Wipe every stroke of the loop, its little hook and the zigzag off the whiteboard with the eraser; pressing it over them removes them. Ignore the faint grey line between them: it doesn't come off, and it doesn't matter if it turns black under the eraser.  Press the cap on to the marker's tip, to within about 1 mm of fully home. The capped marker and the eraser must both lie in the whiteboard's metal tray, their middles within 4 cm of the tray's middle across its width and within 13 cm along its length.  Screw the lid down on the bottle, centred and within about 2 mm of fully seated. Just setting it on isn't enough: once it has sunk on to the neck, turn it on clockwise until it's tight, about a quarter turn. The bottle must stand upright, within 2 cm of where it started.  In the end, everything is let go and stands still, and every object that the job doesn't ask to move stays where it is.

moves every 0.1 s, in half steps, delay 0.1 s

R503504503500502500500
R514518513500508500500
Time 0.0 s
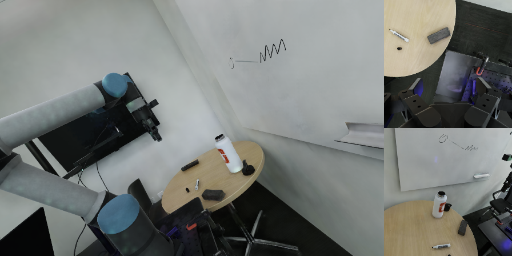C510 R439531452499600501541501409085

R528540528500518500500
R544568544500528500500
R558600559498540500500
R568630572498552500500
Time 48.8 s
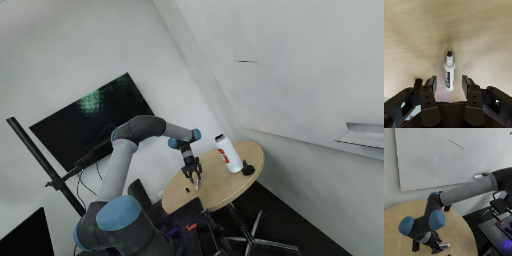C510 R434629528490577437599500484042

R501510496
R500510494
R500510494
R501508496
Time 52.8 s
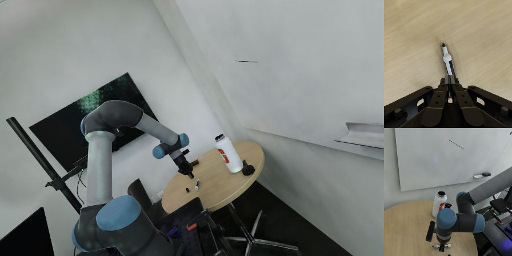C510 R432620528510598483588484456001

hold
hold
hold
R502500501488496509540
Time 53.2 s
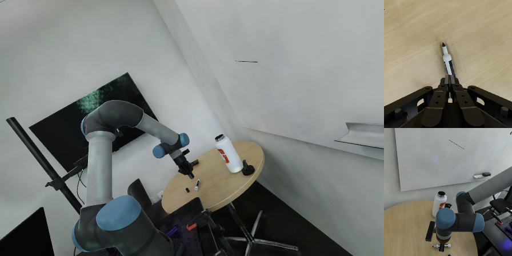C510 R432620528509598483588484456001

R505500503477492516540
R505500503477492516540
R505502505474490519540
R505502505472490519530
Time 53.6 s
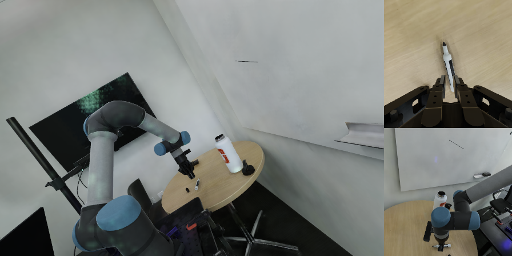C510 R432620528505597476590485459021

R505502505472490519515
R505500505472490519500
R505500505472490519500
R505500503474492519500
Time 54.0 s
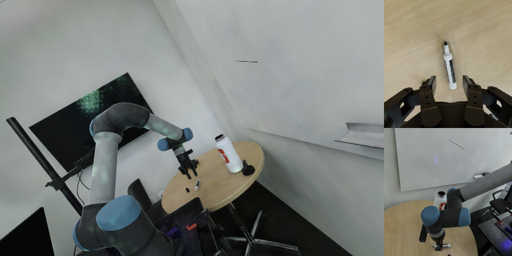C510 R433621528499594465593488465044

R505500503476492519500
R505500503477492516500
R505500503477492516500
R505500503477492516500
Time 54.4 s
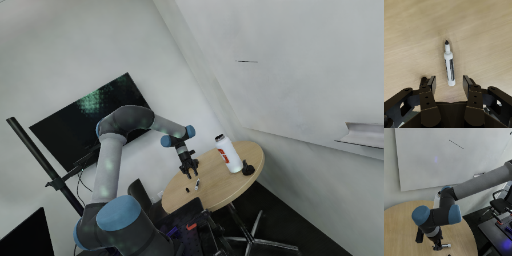C510 R433621529493589455595492469044

R505502503477492516500
R505502503483494513500
R505502503483494513500
R505502503481494513500
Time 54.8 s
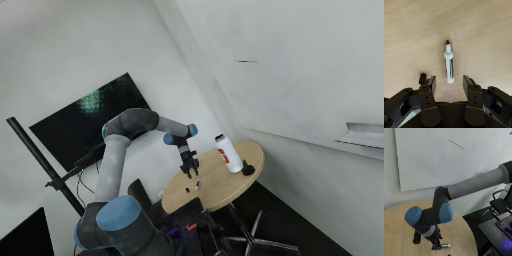C510 R434621529489584447596495473044

R505500503479494516500
R505500503479494516500
R503500503483494513500
R502500501488496509500
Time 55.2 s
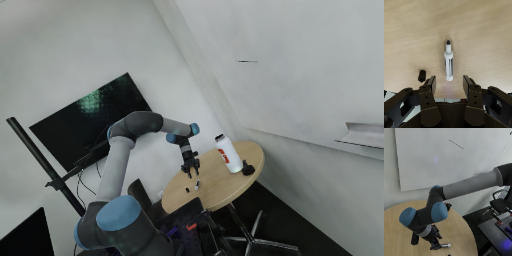C510 R435621530486579440597498475044

R500502502493498506500
hold
hold
hold
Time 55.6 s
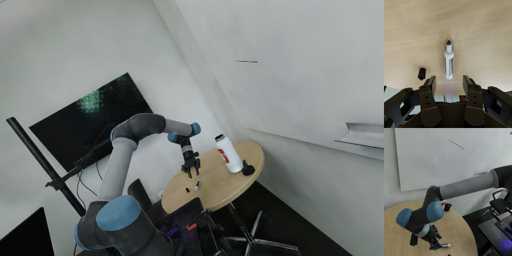C510 R435621530485576437597500477044

hold
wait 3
R501508496
R500516494
R500522492
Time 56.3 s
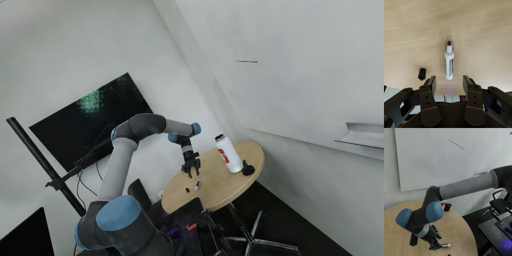C510 R435621530484576437597501477044

R499526490500498500500
R497528488
R497528488
R497526488
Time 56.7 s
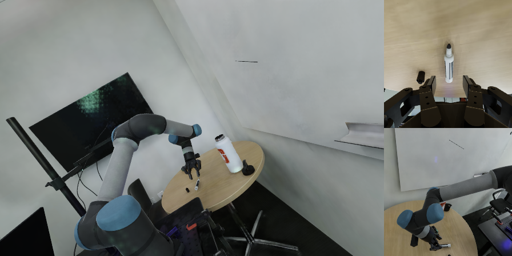C510 R435624529484576437597501477044

R498524490
R498522490
R498520490
R498518490498498499500
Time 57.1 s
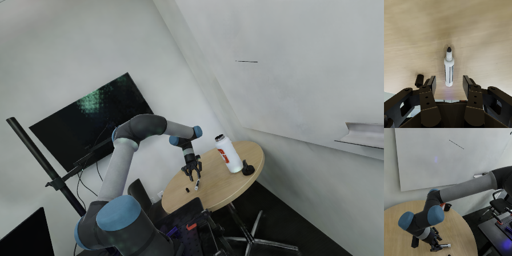C510 R435626528485576437597501477044

R498516492
R498514492
R498514492
R497512495
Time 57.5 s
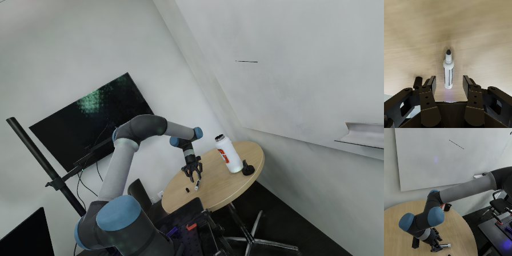C510 R435628527485576437597501478044

R497512495
R497510495
R497510495
R497510495
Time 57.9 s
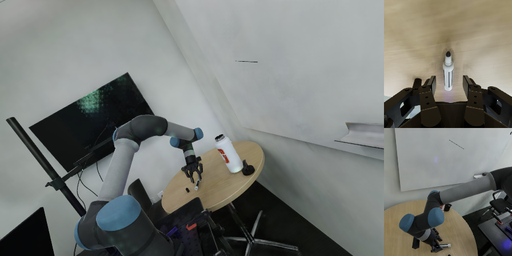C510 R435629527485576437598500478044

R497510495
R497510495
R497510495
R497510495
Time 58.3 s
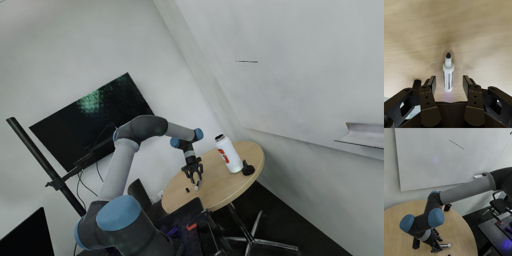C510 R435630527485576437598500478044

R497510495
R497510495
R497508495
R497506495
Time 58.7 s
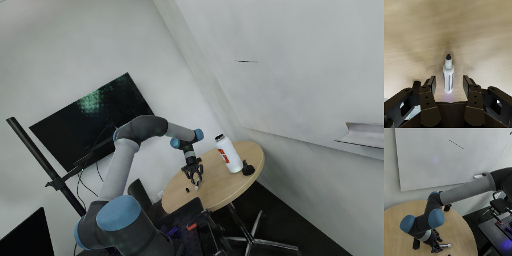C510 R435631527485576437598500478044

R497504495
R497504497
R497504497
R497502497500498500460
R498502499500498500460
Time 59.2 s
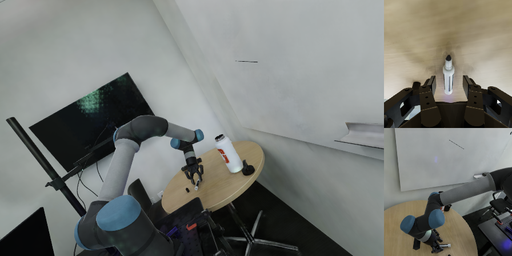C510 R435632526485576436598500478044

R498500499500498500460
hold
R500498500500500500469
R500498502500500500484
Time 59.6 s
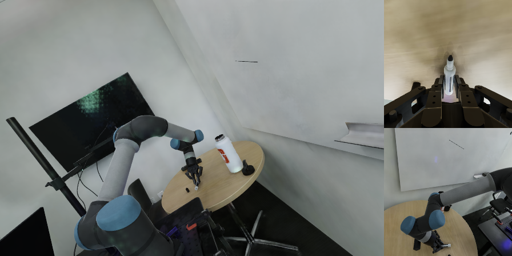C510 R434632526486576436598500479016

R500498502500500500484
R500498502500500500484
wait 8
R500484500515506492490
R500464502527512483490
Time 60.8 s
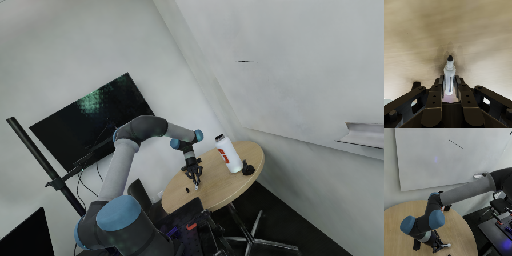C510 R434632526486576436598500479016

R500448502539518476490
R499436502546520470490
R496440501549522467490
R492446500551524466490
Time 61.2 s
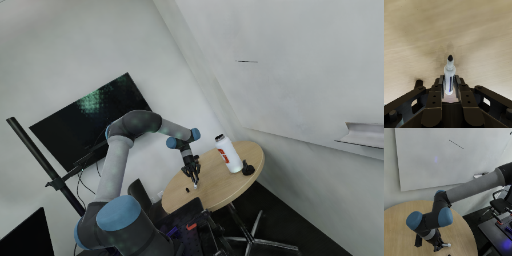C510 R434627526490585448596495473016

R490458501553524466490
R488468501553524464490
R486474502553524464490
R485478500553524464490
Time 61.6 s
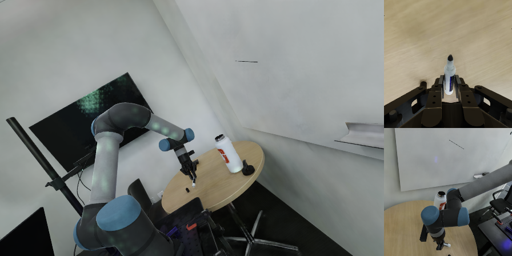C510 R433622527499595468592488462016

R484482500553524464490
R484482500553524464490
R483484498553524466490
R483484498553524466490
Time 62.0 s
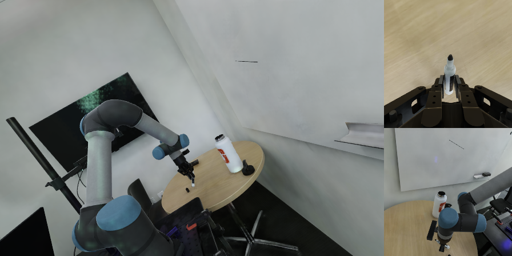C510 R431620527511599489585484450016

R481484499553522466490
R481484499553522466490
R485486498541518473490
R485486498539518474490
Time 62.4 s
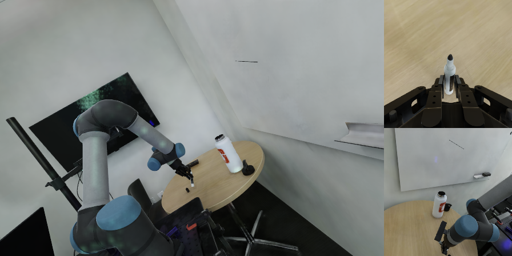C510 R429619527525596508578485439016

R487488497537516476490
R489490497533514477490
R489494497537516476490
R489496497539518474490
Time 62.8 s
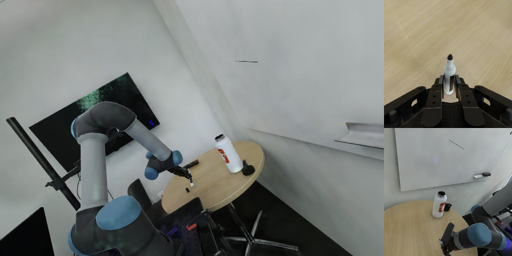C510 R428617528536591521572487432016

R491498496533516477490
R491502496530514480490
R492504494528512481490
R495506495525512483490
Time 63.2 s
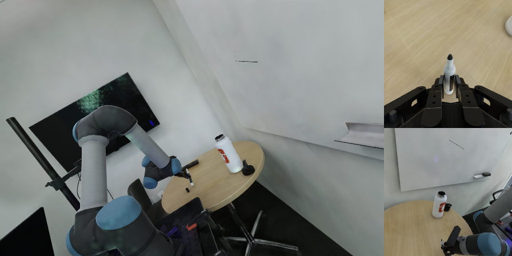C510 R427617528547583531566491425016

R495506495525512483490
R497506495519510487490
R497506495516508490490
R499508494514506490490
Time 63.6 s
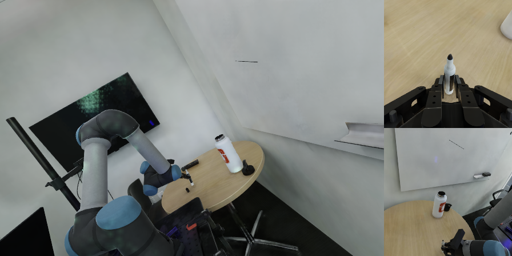C510 R426617528554576537562494422016

R499508494512506491490
R499510496512506491490
R499510496513506493490
R500508498513506493490
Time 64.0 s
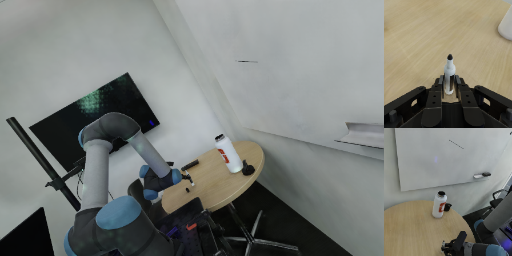C510 R426618528557572540560496420016

R500508498513506493490
R500508498513504493490
R500506498511504493490
R500504500509504494490
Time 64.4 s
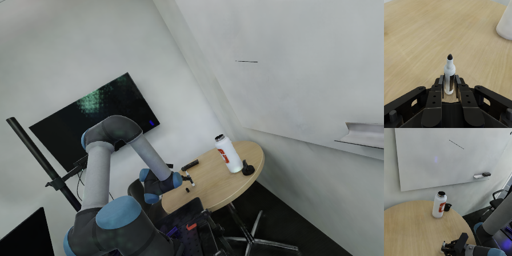C510 R426619527560568542558498419016

R500502500505502497490
hold
hold
hold
